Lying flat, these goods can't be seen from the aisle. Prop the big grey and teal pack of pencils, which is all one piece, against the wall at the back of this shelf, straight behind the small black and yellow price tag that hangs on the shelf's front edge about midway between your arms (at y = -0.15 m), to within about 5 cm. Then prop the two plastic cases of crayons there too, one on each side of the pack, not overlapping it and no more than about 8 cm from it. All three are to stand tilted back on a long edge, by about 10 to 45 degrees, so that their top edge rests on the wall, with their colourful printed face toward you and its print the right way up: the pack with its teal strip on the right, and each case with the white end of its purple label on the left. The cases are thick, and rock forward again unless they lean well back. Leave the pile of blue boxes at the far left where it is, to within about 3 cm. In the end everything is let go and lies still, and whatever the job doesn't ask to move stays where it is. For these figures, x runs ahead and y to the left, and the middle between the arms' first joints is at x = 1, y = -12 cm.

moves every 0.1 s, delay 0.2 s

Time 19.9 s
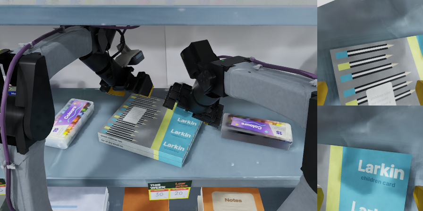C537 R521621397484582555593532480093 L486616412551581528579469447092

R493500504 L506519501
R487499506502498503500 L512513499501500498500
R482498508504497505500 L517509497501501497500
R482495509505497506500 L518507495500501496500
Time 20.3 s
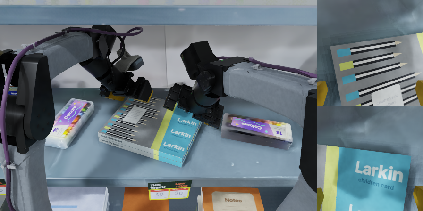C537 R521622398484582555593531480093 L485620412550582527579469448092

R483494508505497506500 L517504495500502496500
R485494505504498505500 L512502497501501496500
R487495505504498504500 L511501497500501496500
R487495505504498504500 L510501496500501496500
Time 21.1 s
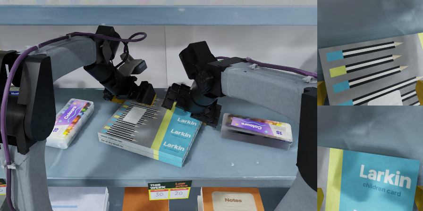C537 R520623399483582555593532481093 L487623412551582527579469447092

R488495504504498504500 L510497495500501496500
R489495504503498505500 L509496494500502497500
R489495504503498505500 L509496494500502497500
R489495504503498505500 L509496494499503497500
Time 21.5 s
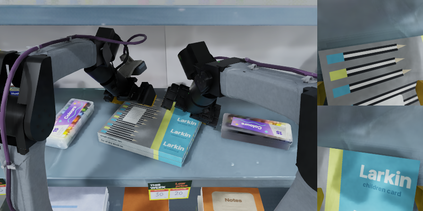C537 R520623399484582556593531481093 L487623412551581528579468448092

R490495504503498505500 L508496494499503498500
R490495503503498504500 L508496494499503498500
R490496503503498504500 L508496494499503498500
R490495503503498504500 L508496494499503498500
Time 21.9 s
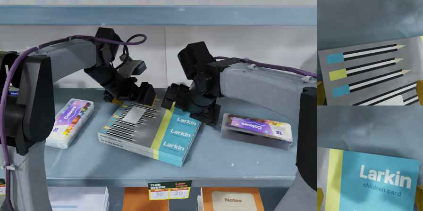C537 R519623399484581556593532481093 L487623412551581529580468448093

R490495503502498505500 L508496494499503498500
R490495503502498505500 L508496494499503497500
R490495503502497505500 L508496494499503497500
R490495503502497505500 L508496494499503497500
R490495503502497505500 L508496494499503497500
R490495503502497505500 L508496494499503497500
R490484512511496502500 L513485505508502494500
R491472522519495500500 L517475515517501490500
R488461522528492498500 L518463515526500487500
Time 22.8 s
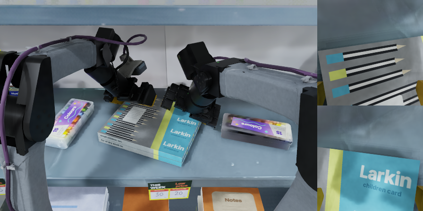C537 R519623399484581556593531481093 L487624412551581529580469448093

R484449520535489497500 L518452513532500484500
R480437514541485497500 L518441508538499483500
R478426511545482498500 L519430506542499482500
R478420510548479498500 L520422506546498483500
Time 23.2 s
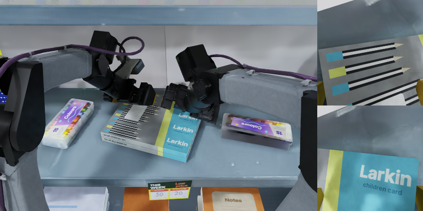C537 R520621403488573568596526489093 L487621413553572544581472448093

R478417508549478498500 L521419505548498484500
R478418506548476498500 L521419505548498486500
R478419504547474498500 L520418504548497488500
R479421503544473499500 L521419504545497490500
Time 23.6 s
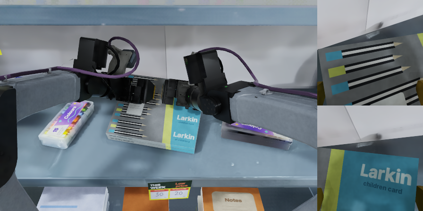C537 R520608406485546587598517508093 L487609413553548570584483449093

R477424500541471499500 L520422503543496491500
R476430498536470498500 L518425504539495493500
R475436496532470498500 L517428503536495494500
R476450498525472496500 L518435502531497496500
